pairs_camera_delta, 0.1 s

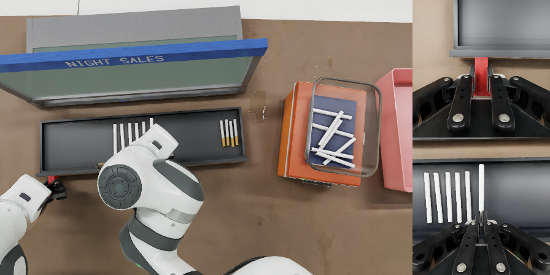R -141 31 815, -3 -13 99, 100 -5 2, 6. L -400 122 816, -5 -19 98, 100 -8 3, 18. Camera 877, 2 -15 -99

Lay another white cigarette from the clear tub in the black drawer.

R: position x=-3 y=+4 z=+15 rotation rx=-0.3 ry=-0.7 rz=-1.0 grip=-6 | L: rotation rx=+0.0 ry=+0.0 rz=+0.1 grip=-18
